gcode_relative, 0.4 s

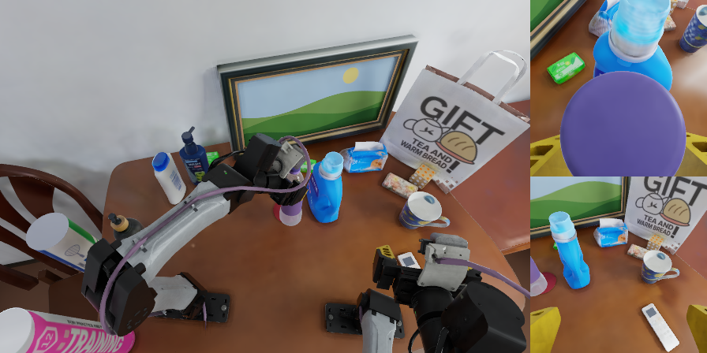R 74 -233 340, 87 -15 -46, -11 -99 12, 94. L 285 -14 216, 43 -60 -68, -70 -69 16, 61. Camera -93 29 840, 53 4 -85, 8 -100 1

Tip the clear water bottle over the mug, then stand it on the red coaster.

T2 G91 G1 X2.6 Y0.7 Z-27.4 A0.7 B-2.6 C-1.0 S20.7
